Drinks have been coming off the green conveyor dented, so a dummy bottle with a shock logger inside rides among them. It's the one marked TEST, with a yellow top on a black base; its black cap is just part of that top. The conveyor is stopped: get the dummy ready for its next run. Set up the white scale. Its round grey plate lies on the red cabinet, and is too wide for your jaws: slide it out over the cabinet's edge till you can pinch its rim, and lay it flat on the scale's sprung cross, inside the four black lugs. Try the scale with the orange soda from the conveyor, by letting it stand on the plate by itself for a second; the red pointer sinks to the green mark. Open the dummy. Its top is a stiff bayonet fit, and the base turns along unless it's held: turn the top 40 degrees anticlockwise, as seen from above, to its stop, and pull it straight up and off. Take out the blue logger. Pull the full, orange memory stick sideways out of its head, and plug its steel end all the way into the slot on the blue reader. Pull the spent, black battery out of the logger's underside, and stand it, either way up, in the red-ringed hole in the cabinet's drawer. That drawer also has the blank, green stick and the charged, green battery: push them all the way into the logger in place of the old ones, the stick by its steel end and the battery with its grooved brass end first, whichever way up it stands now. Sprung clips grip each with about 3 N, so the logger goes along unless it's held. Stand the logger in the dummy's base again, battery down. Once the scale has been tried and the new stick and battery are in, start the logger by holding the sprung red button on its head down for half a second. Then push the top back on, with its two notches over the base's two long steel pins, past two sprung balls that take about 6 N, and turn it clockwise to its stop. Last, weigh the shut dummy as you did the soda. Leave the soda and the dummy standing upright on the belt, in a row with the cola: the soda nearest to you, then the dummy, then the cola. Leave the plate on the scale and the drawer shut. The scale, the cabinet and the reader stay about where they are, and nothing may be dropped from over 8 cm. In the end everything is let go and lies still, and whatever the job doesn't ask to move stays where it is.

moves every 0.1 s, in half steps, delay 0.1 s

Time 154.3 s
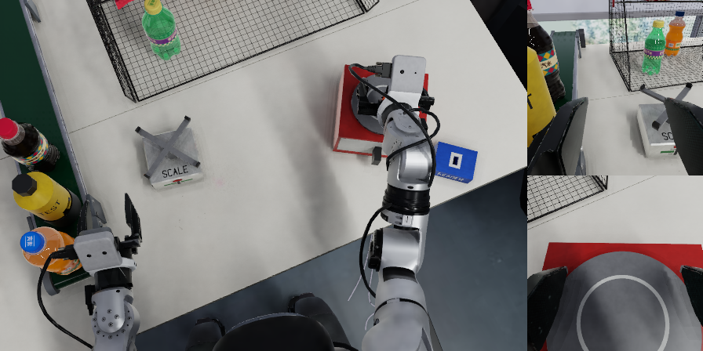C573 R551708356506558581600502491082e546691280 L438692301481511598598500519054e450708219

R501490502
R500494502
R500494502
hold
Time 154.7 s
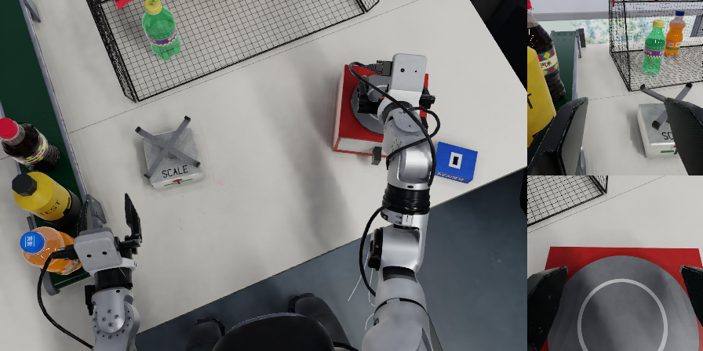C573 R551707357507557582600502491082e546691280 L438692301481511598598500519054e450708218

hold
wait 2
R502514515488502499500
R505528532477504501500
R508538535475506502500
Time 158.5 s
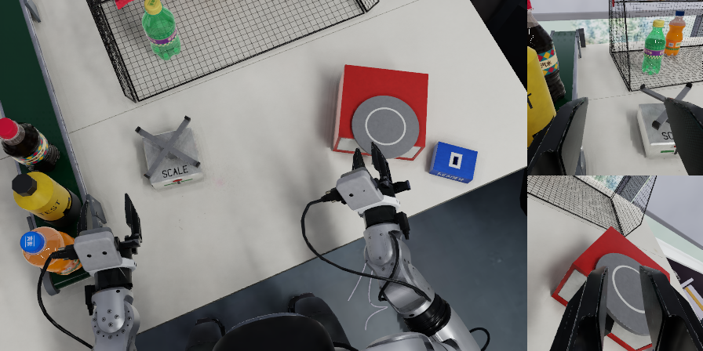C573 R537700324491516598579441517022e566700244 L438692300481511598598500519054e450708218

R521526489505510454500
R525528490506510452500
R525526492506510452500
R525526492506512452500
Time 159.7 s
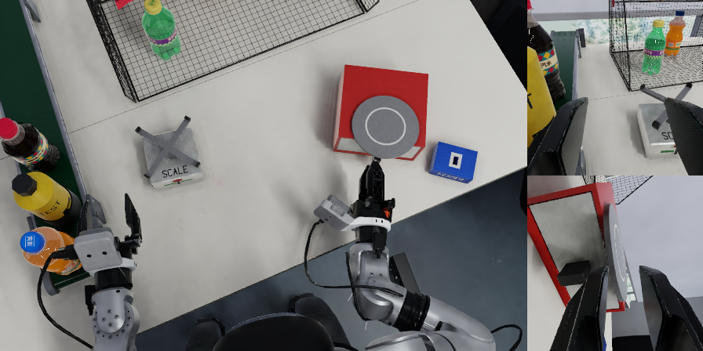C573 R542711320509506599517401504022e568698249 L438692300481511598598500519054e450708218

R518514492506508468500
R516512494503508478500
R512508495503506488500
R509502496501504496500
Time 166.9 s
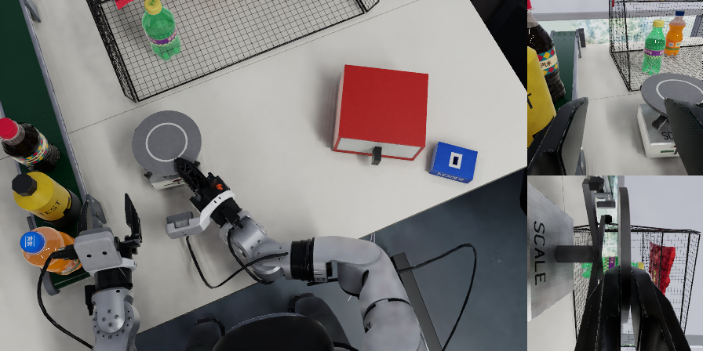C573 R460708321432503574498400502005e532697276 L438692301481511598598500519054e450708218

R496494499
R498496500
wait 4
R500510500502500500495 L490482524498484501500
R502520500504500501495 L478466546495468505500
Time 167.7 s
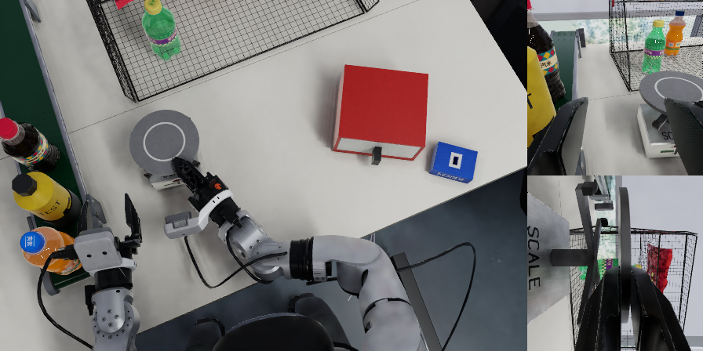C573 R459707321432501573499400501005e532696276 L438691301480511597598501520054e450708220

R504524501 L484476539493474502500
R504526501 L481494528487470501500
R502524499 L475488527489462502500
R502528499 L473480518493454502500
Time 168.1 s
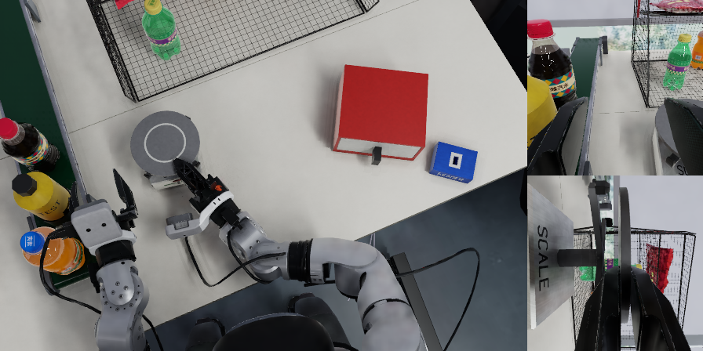C573 R459710321432499573500400499005e531697275 L435684308463511592593502537054e451708235

R502530500 L470492497493452502500
R502522500500500500515 L470496480496452501500
R504518501499500498515 L471490474500452502500
R502512499499500498511 L474488473500452502500e523494524
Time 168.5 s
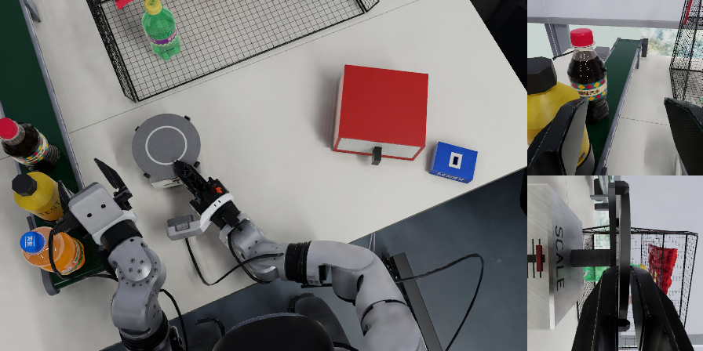C573 R459712321432498573501400498013e530698274 L429682307438513577578503562054e457706245

R504512499 L476488471501454502500e519492523
R524512477 L480488474504458501500
R544512455 L483488477504460499500
R538502454 L487486485502468500500
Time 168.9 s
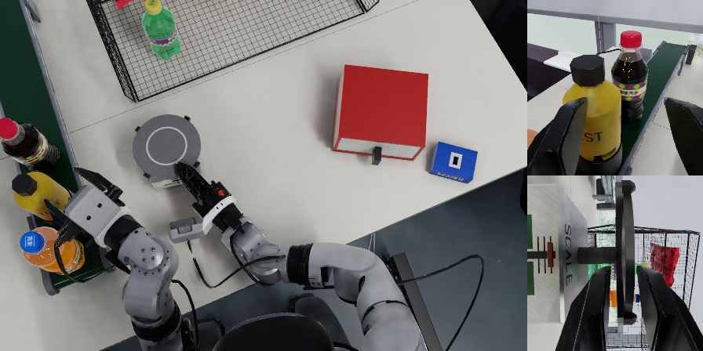C573 R462714319432499573500400499019e532699273 L424680302419512557558502582054e461705249

R537490460495498505500 L488488483502468500500
R542488463487498509500 L484488480501462502500
R550484471477498517536 L489488485503474503500
R544474482470498523536 L499490496501488502500
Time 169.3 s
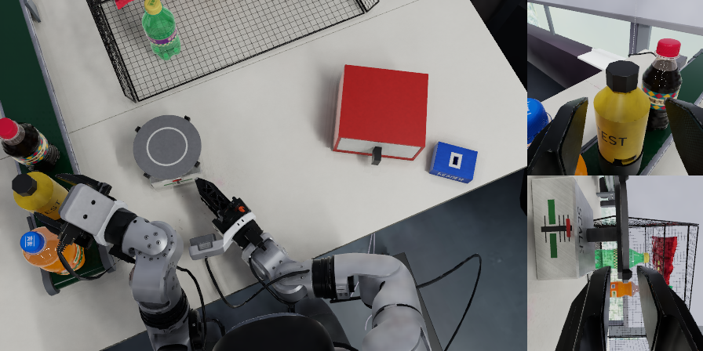C573 R470713313432501573503400504025e542701271 L420679298408512538539501592054e463704252

R543470492464500528523 L505492503
R545474494462500528505 L505494505
R545474493462500530500 L507494506
R543472492462498530500 L507494506e513498505
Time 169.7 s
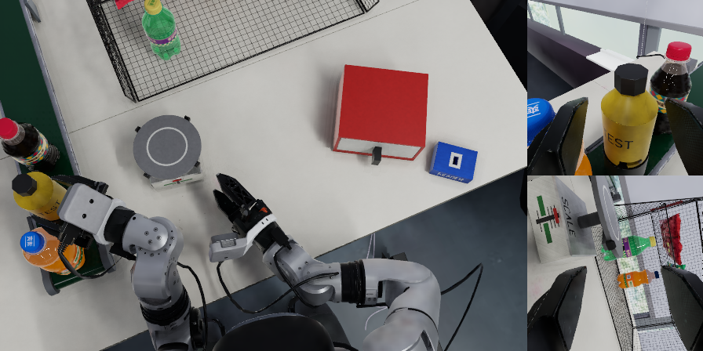C573 R478709311432505573518405524054e551700268 L420679297407511535535501594054e464703253

R541472494462498530500 L507494506e516498504
R541472494464498530500 L503496503
R540474495464498530500
R540474495464498530500
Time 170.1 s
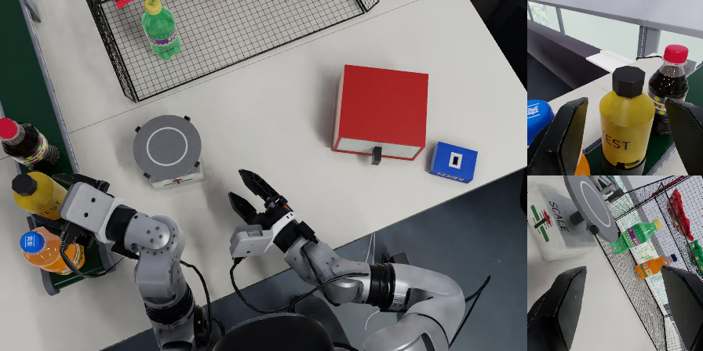C573 R486705310431509572534416543054e560698264 L420678298407511535535501594054e465703253

R538474497464498530500
R538476495464498530500
R538480497464496530500
R536478496464496530500
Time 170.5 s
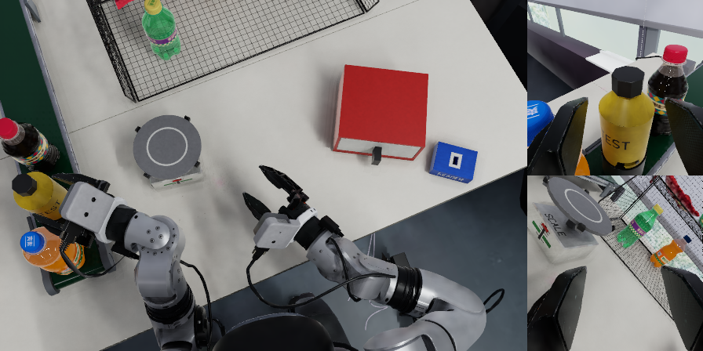C573 R493701310429512569547434559054e566696259 L420678298407511535535501594054e466703253

R535478498465496533500
R534478496465498533500
R535478498466498531500
R535480498466498531500
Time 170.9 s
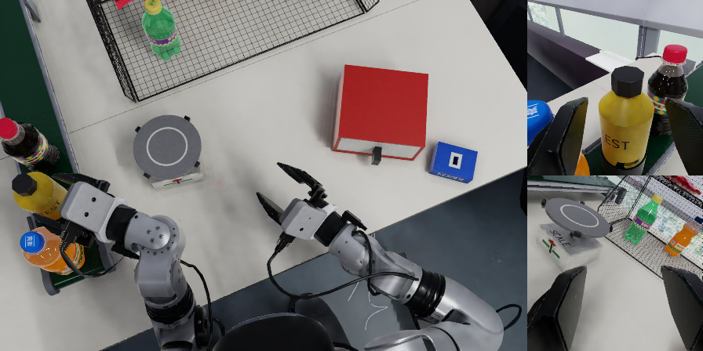C573 R499698310426512566557458571054e571693254 L420678298407511535535501594054e466703253

R523486499476496521500
R521488499479498519500
R523492499479498518500
R525494498477498517500
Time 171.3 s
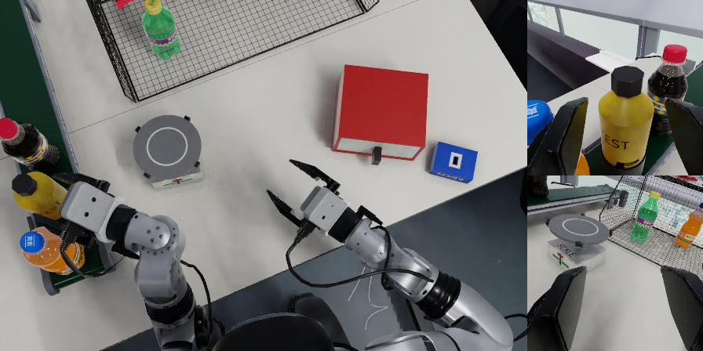C573 R503695310424511564560477576054e573692251 L420678298407511535535501594054e466703253

R517496498485498511500
R515496499487500509500
R517498498485500511500
R519498498483498512500
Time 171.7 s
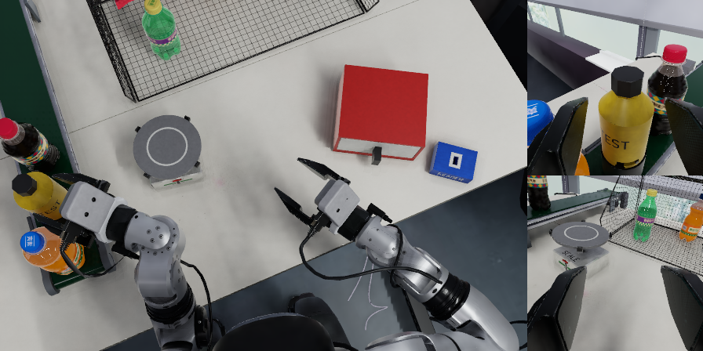C573 R506694310423510563562488578054e574691249 L420678298407511535535501594054e466703253

R519498498483498512500
R516498500485500511500
R513500499490500506500
R507502498
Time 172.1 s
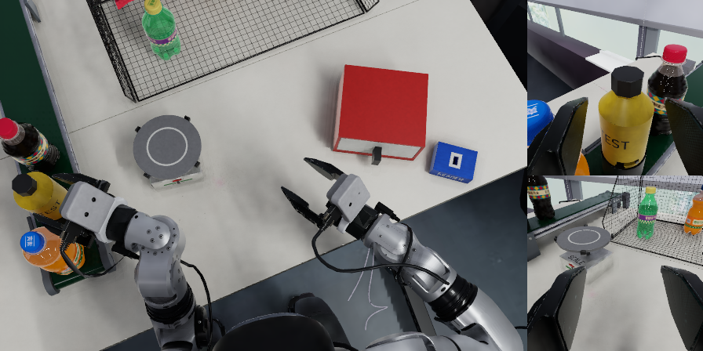C573 R508693310422510562562499578054e575690248 L420678298407511535535501594054e466703253

R505504497
R505506497
R505506497
R505506497
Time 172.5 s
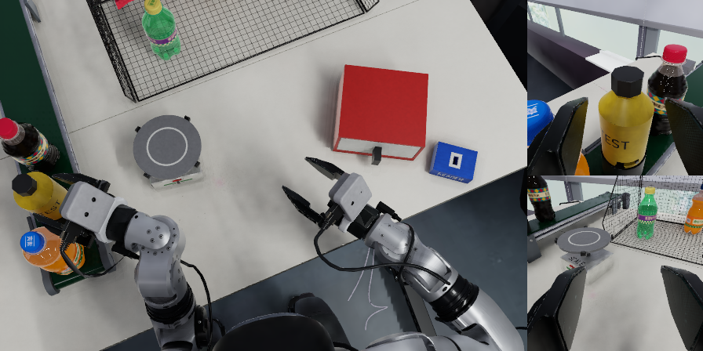C573 R508693310422510562562500578054e575690248 L420678298407511535535501594054e466703253

R502504499
hold
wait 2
L479504509
L458508519
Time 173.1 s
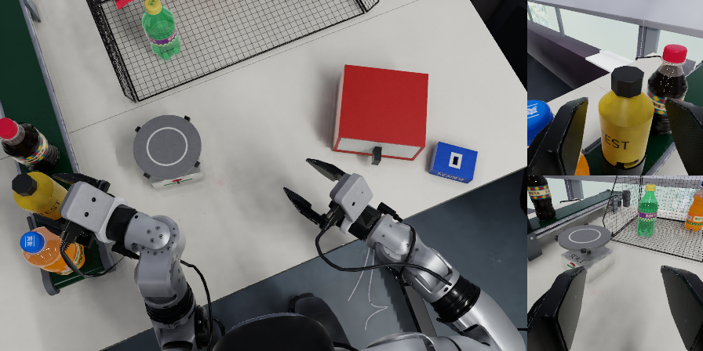C573 R509693310422510562562500578054e576689248 L420678298407511535536501593054e465703254

L444510527
L441512529
L457510523
L470508513
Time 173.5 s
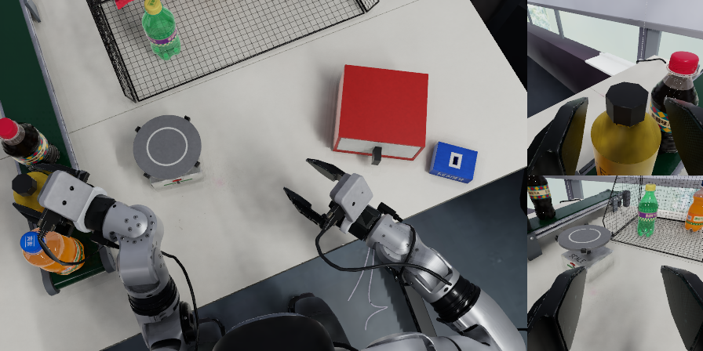C573 R509693310422510562562500578054e576689248 L412679302407510535535502594054e460702254

L488504507502500499460
L493500502502500499460
L498498500502500500460
L498498500502500500471
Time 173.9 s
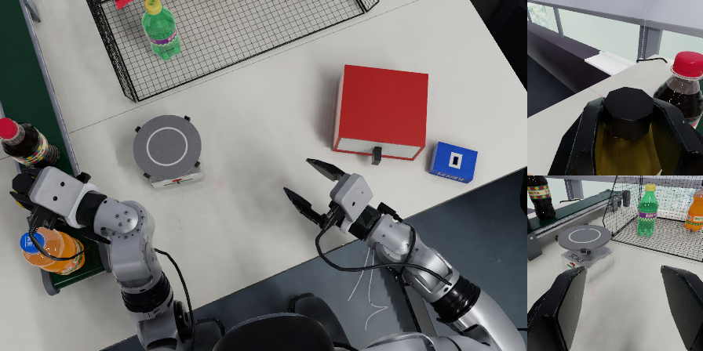C573 R509693310422510562562500578054e576689248 L409680303407511535535502594030e459701254

L498498500502500500471
L498498500502500500471
L500474500502502500490
L502450499502506499490
L511448497506520499490
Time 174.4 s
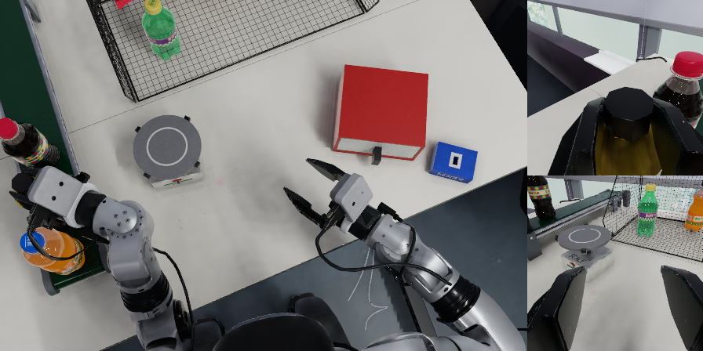C573 R509693310422510562562500578054e576689248 L409679303407512536536502593030e458701254

L518462494509534498490
L526478494509544498490
L530478495511548497490
L530476495513548497490
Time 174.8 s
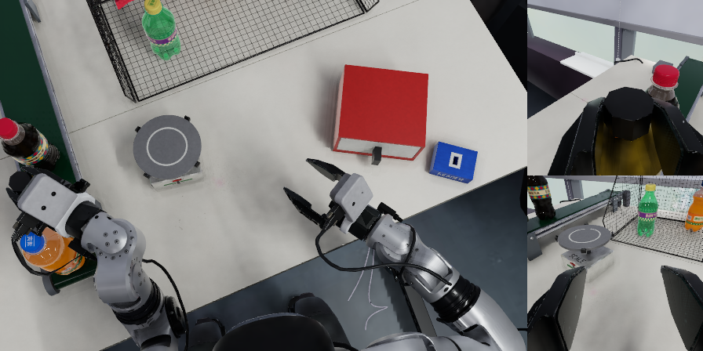C573 R509693310422510562562500578054e576689248 L412674303416512553554498584030e456700255

L530478497513548497490
L528478495511546497490
L530480495511548497490
L530480495511548497490
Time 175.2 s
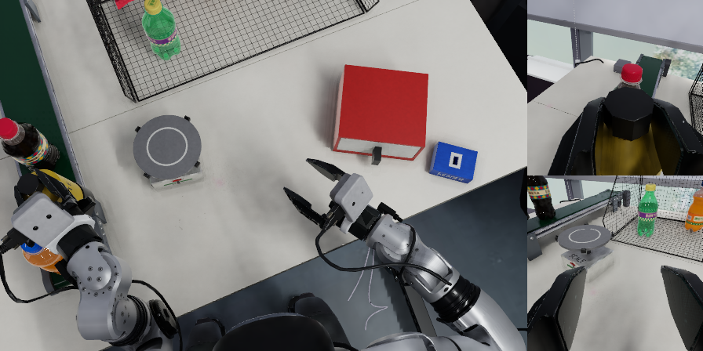C573 R509693310422510562562500578054e576689248 L417671302435511575575492566030e452700252

L532480495513550497490
L534480496514550495490
L534482496512550493490
L532482495512548495490
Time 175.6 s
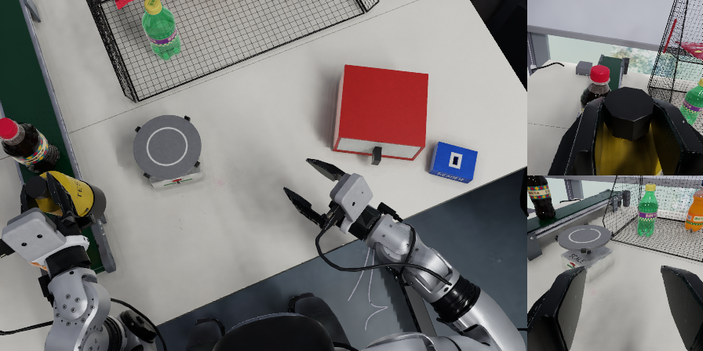C573 R509693310422510562562500578054e576689248 L422669301459507591590487542030e445700247

L534484496510550494490e454498437
L540486495512546495490e461500433
L546482497514544495490
L559490502514540495490
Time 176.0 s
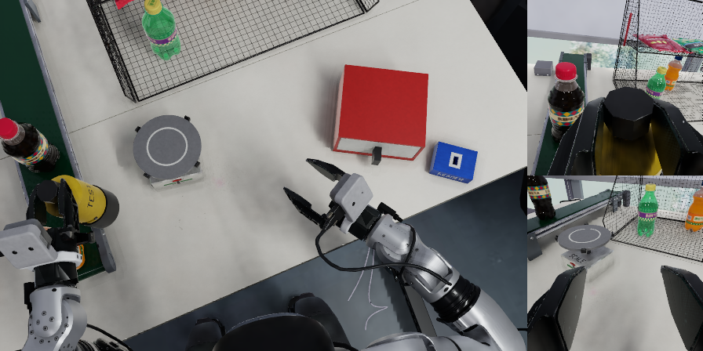C573 R509693310422510562562500578054e576689248 L428669300486506599598484515030e439700238

L559496502510534500490
L565508506507528504490e504510468
L570514507505526505490e507512471
L549506504505516503490
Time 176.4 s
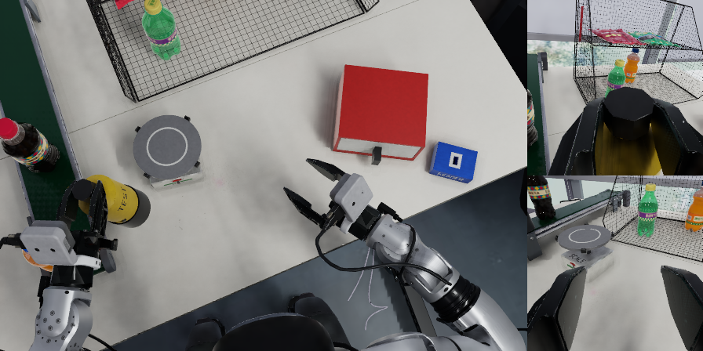C573 R509693310422510562562500578054e576689248 L440671301508504600598484493030e439702233

L550504506505512503490
L554516507503508505490
L560522508501508506490
L560524508502506509490
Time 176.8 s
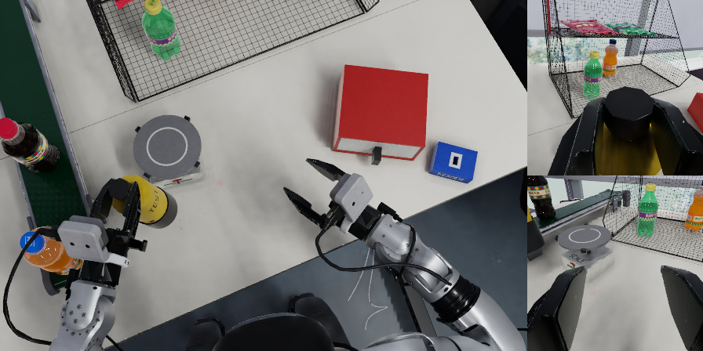C573 R509693310422510562562500578054e576689248 L451675302517504598598486483030e442704231

L561524511502504509490e515510491
L567528512500506508490e516510492
L547514509502504507490
L547514509503502505490
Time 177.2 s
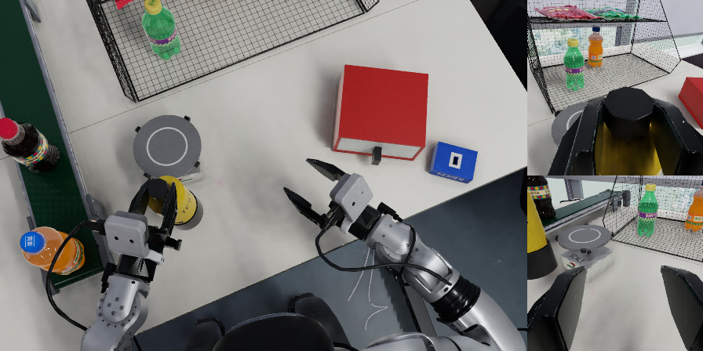C573 R509693310422510562562500578054e576689248 L462681304522508597597491478030e445706230

L553520511502502507490
L567528510500504508490
L548518508502502507490
L549520510503502505490e507502504
